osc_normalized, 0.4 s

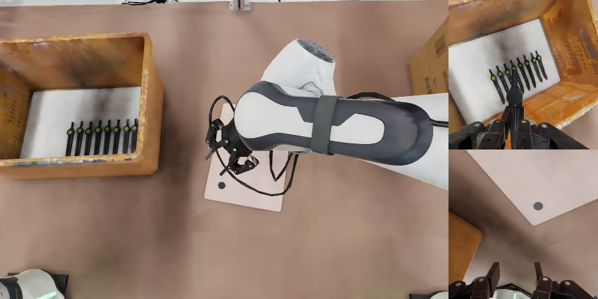R 336 40 167, -31 49 -81, -69 -71 -16, 47. L 441 527 342, 1 -35 -94, -31 -89 33, 13. Camera 134 -24 853, 33 7 -94, 4 -100 -6

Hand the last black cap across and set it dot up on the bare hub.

[-0.059, 0.011, -0.423, -0.118, 0.028, 0.068, -0.08, -0.004, 0.029, -0.739, 0.209, 0.036, 0.229, 0.99]
